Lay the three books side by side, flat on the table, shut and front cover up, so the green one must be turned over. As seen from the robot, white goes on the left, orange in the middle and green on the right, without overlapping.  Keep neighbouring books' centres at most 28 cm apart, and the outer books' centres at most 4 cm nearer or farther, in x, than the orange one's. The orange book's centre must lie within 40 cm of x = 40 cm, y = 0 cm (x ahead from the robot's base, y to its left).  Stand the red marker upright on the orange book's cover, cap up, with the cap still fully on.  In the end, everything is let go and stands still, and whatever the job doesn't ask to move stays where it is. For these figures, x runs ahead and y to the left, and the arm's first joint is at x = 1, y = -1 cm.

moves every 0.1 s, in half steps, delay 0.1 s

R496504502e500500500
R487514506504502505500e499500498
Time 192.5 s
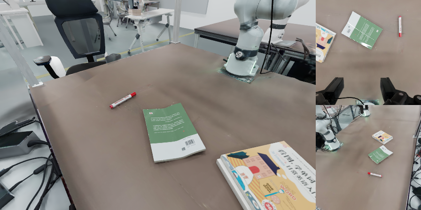C540 R530488364503600505432498573064e609441443

R474530509510506509500e496502495
R454548516518508516500e494502492
R436566519524512525500e493504488
R426580519527512532500e491504484
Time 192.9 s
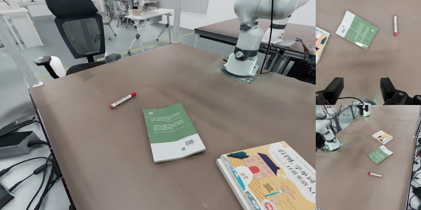C540 R526492367499599511434491575064e608441442

R419590520531510537500e492506482
R416594522534508542500e493506479
R412594519534502548500e493506479
R412592512534496553500e494508476
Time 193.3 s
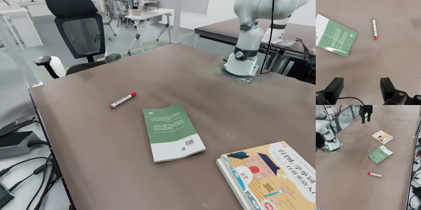C540 R513505370483595528441468574064e606443439

R416592502535488555500e496508476
R424592490532480554500e495508474
R433594472529470553500e494510472
R448596455524462551500e496510471
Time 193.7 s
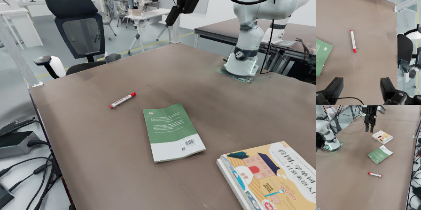C540 R500520371456580542450440562064e604444434

R467602440523452547500e499510472
R490610428519446540500e501510471
R517618418516440532500e501510471
R539626415513436525500e501510473
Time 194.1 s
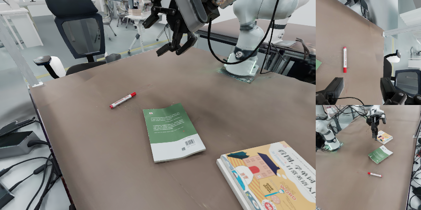C540 R494536361430561537454421541064e603446429

R563634418512434517500e504510474
R582640427509434507500e504510474
R600642439511436500500e505510476
R611640454510440493500e506508478
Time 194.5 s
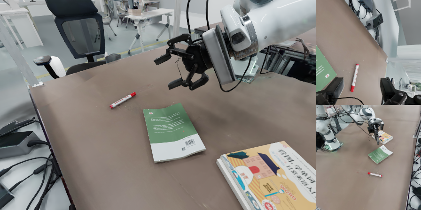C540 R503558348416553514450415518064e603449424

R615632469509446490500e506508480
R612620482508450488500e507506482
R604604494507458486500e507506486
R592586501508466488500e508504488
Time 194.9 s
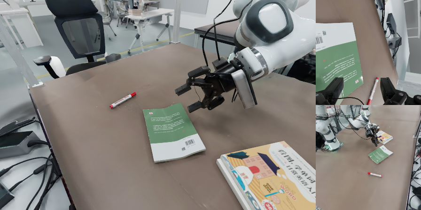C540 R520579343418557493443418498064e603451420

R574564505506474489500e508502492
R550540504501482493500e507500495
R529518501498488496500e506498499
R513504499497494499500
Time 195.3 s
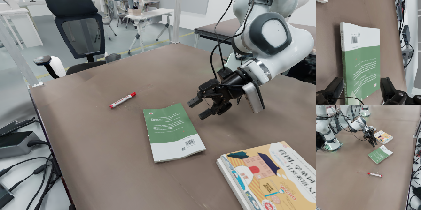C540 R531590344423562485440421487064e603451418

R506500499
R505498498
R505498498
R505498498
R505498498
R505498498
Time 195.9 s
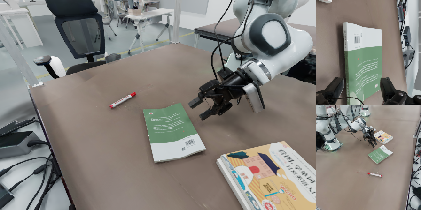C540 R531590344423562485440421486064e603451418

R504498498
R504498500
R503496501
R503496501
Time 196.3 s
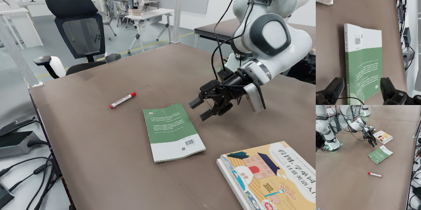C540 R532590344423562484440421487064e604451418

R501496502
R501496502
R501496502
R501496502
R501496502
R501496502
R501496502
R500496500
R500494500
R500494500
R500494500
R500494500
R500494500
R500494500
R498500501
R498506501
R496512502
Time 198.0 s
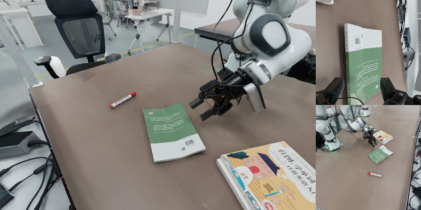C540 R532590344423562483440421487064e604451418

R495518502
R494524501
R492530501
R493532499
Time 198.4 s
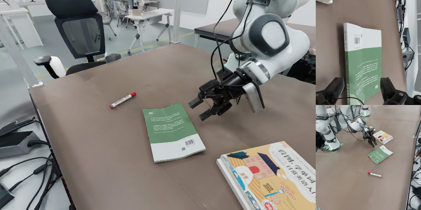C540 R531591344423561483440421487064e603452418

R493536499
R493538499
R491540495
R491542493
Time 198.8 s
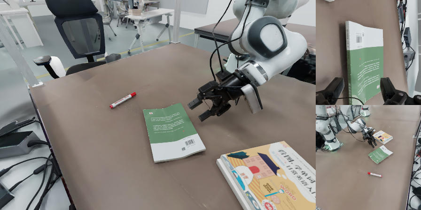C540 R531593345423561482440421487064e603452417

R490542491
R489542490
R489538490
R489538490
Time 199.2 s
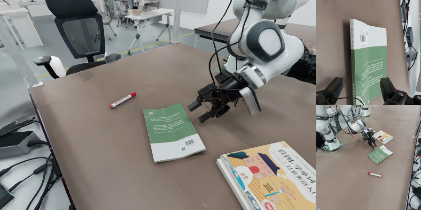C540 R531596346423562482440421487064e602453415

R487538490
R486536489
R486538489
R486540489
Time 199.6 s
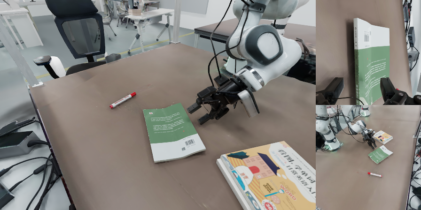C540 R532598346424562482439422487064e601455414

R487538490
R487538490
R487538490
R500500500500500500500
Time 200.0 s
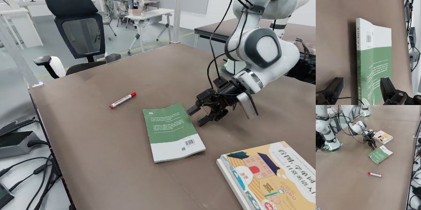C540 R531600345424562482439422487064e601456412

R500500500
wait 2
R493506499
R486510497503502501500
R476512495
R466514491
R458516488
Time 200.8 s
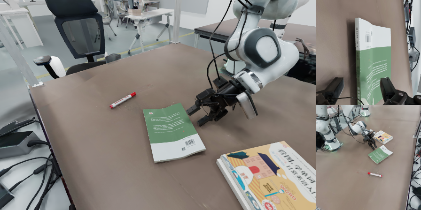C540 R530599345423562482440421487064e601456412

R454518485
R452522484
R453524483
R459524485
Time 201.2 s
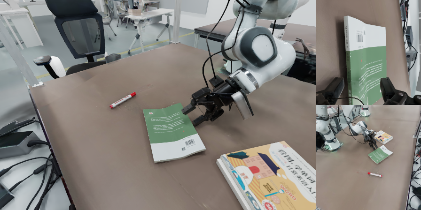C540 R526598344423561482440421489064e600456412

R463524486
R466522487
R464520487
R461520486
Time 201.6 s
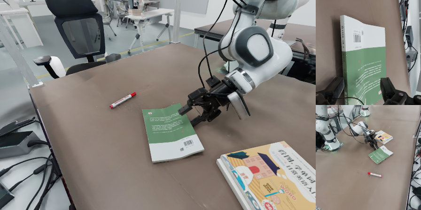C540 R523598343423561482440421488064e598457412

R459520487
R465522489
R470524491
R474524491
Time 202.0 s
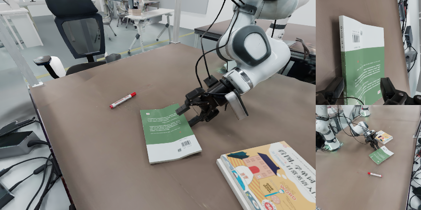C540 R521597343423562482440421488064e598457412

R477524493
R477524493
R477524493
R477524493
R477524493
R477524493
R480522494
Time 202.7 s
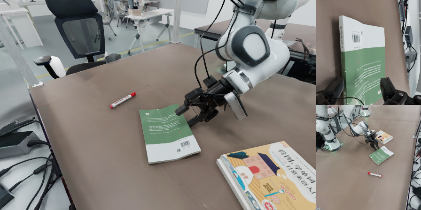C540 R520598342423562482440421488064e597458412

R485518496
R494512496
R500504496
R504504500
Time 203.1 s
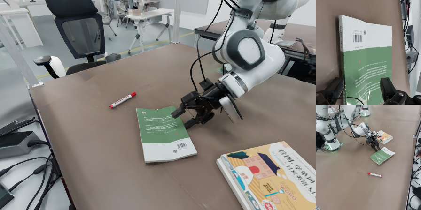C540 R517600342423562483440421487064e595460410

R506504499
R506502499500500500460
R506504499500500500460
R506502499500500500460
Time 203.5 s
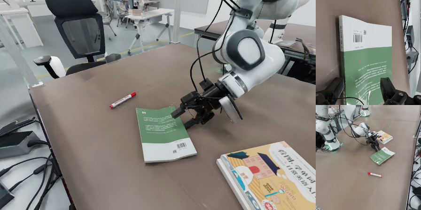C540 R517600342423562483440421487059e595460410

R504500500500502500460
R502498499500502500460
R502496499500502500471
R502496499500502500482
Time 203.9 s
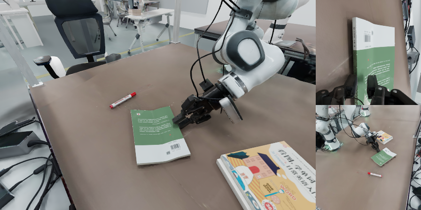C540 R518600342423562483439422486012e595460410

R503498501500502500494
R503498503
R505498502
R505498502
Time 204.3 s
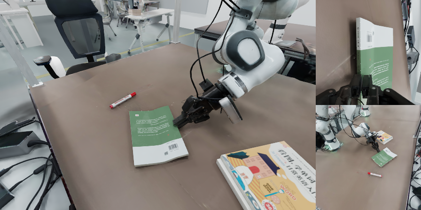C540 R517600341423562483439422486001e595460410

R505498502
R505498502
R505498502
R505498502
R501476502501502493500
R496454502504502483500
R490430502504500474500
R487408506504500470500
R489390509505504465500
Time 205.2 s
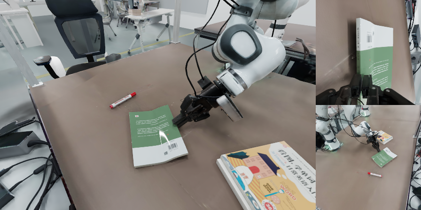C540 R516597341429569486433427484001e594458413

R498408512501504473500
R504410509501504471500
R514436511501504478500
R518440512502512471500
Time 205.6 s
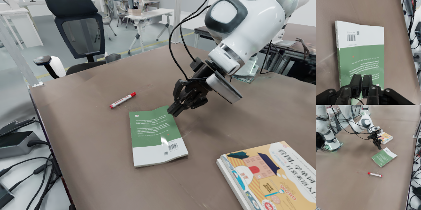C540 R512584341439579489423439485001e595453421

R521436508503522466500
R518430512503530462500
R512424512504532463500
R508428518501534462500
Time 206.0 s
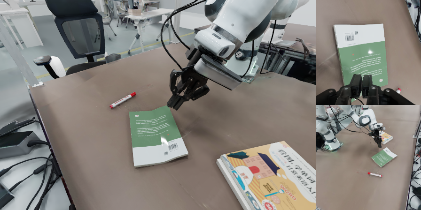C540 R512576341454589496411454493001e596451425

R507436521500534461500
R506448528499534459500
R505454531498534460500
R506464534495536459500
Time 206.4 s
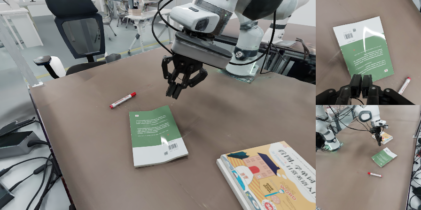C540 R511568344473596502404473510001e595450428

R507470536495536459500
R507480541492534458500
R507486541490534456500
R505496541486534458500
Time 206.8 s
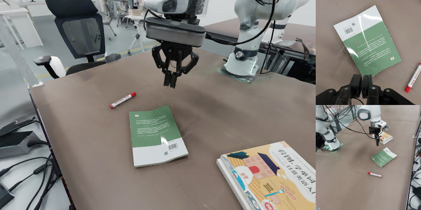C540 R509563351493600501404493528001e592450430

R504502544486534458500
R505510546484534459500
R508514549482534458500
R509518551480534459500
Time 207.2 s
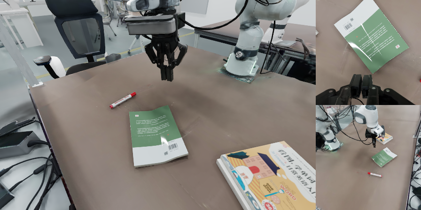C540 R508563359512599492412514545001e588450434

R509520555479534461500
R510524557477534462500
R513530560475534463500
R518536557476534465500
